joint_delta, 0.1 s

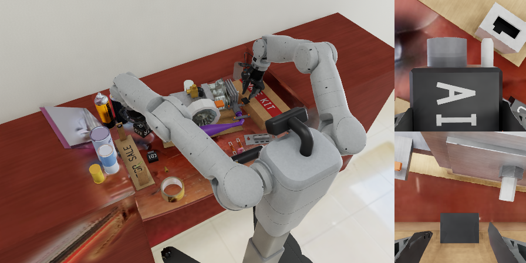R joints -147 77 92 -62 91 -11 61, 528 -224 106, 1 26 -97, 100 -3 0, 51. L joints 155 71 -100 -46 -87 10 -67, 571 288 124, 7 -16 -98, -93 -38 -1, 60. Camera -363 525 1178, 57 -31 -76, -48 -88 0

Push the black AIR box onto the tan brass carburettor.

R500500500500500500500501 L496499501495501496503459
